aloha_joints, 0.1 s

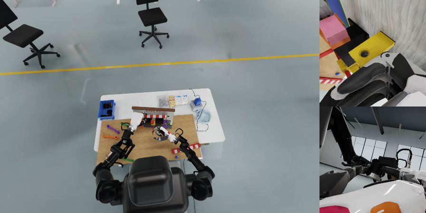R joints 16 -11 54 79 -63 24 26, 331 13 318, -37 84 39, 93 29 25, 33, tips -25 117 189, -27 170 196, -32 130 140, -50 131 137, -69 135 136. L joints -26 11 -49 -86 127 10 17, 503 70 263, 43 -65 -63, 75 -12 65, 25, tips 25 124 189, 26 170 195, 33 132 138, 50 134 137, 68 137 134. Camera 8 -25 1314, 49 -1 -87, -2 -100 0
[-0.459, 0.200, -0.860, -1.499, 2.218, 0.177, 0.304, 0.24, 0.025, 0.124, 0.189, 0.026, 0.170, 0.195, 0.033, 0.132, 0.138, 0.050, 0.134, 0.137, 0.068, 0.137, 0.134, 0.274, -0.184, 0.947, 1.377, -1.098, 0.410, 0.449, 0.33, -0.025, 0.117, 0.189, -0.027, 0.170, 0.196, -0.032, 0.130, 0.140, -0.050, 0.131, 0.137, -0.069, 0.135, 0.136]

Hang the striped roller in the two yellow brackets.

[-0.456, 0.204, -0.863, -1.499, 2.215, 0.177, 0.298, 0.00, 0.025, 0.124, 0.189, 0.026, 0.170, 0.195, 0.033, 0.132, 0.138, 0.050, 0.134, 0.137, 0.068, 0.137, 0.134, 0.274, -0.184, 0.947, 1.377, -1.098, 0.410, 0.449, 0.39, -0.025, 0.118, 0.189, -0.026, 0.169, 0.196, -0.032, 0.130, 0.140, -0.050, 0.131, 0.137, -0.069, 0.135, 0.136]
